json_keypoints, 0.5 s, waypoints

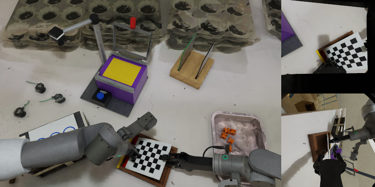R 269 -71 82, 21 87 -44, 19 41 89, 35. L 327 42 28, 22 -27 -94, -77 -64 0, 0. Camera 125 21 752, 51 -1 -86, -3 -100 0
{"right": {"points": [244.1, -175.2, 135.5, 264.1, -81.9, 57.7, 274.6, -59.3, 107.1]}, "left": {"points": [300.4, 73.7, 140.9, 319.4, 35.2, 28.4, 334.8, 47.9, 28.4]}}

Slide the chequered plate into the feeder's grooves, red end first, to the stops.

{"right": {"points": [246.3, -159.6, 125.1, 268.7, -58.8, 63.1, 272.5, -50.6, 80.9]}, "left": {"points": [299.8, 73.5, 138.1, 317.7, 35.7, 25.2, 333.2, 48.4, 25.2]}}
